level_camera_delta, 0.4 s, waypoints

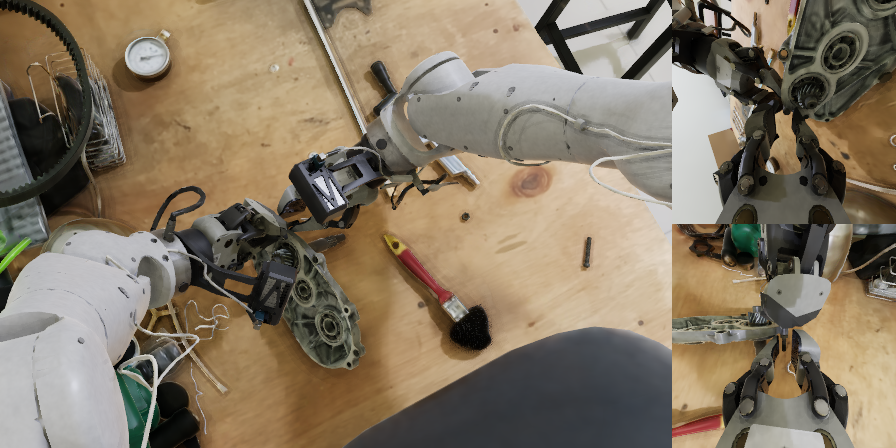R -55 947 256, -76 48 -44, -52 -4 85, 16. L -81 927 242, 65 63 42, -31 73 -61, 17. Camera 1017, 0 97 26, 100 0 0

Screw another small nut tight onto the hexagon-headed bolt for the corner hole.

R533484514502498499499 L482471485499499500499
